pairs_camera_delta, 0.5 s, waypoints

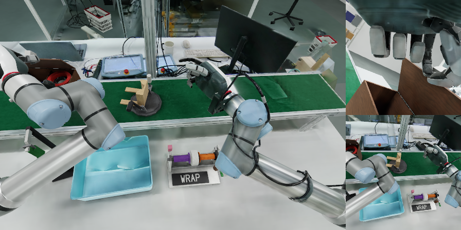R 47 -183 642, -87 -36 -35, -20 -39 90, 96, tips 39 54 200, 46 166 207, 32 113 125, 3 132 142, -23 143 118. L -514 -202 598, 4 -53 85, -100 -5 1, 2, tips -17 110 183, -19 125 188, -19 114 125, -3 124 104, 16 127 84. Camera 818, 6 -56 -83

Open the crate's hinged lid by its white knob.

L: position x=+1 y=-43 z=+5 rotation rx=-0.2 ry=+2.1 rz=+1.6 grip=+6 thumb thumb_x=+0 thumb_y=+0 thumb_z=+0 index index_x=+0 index_y=+0 index_z=+0
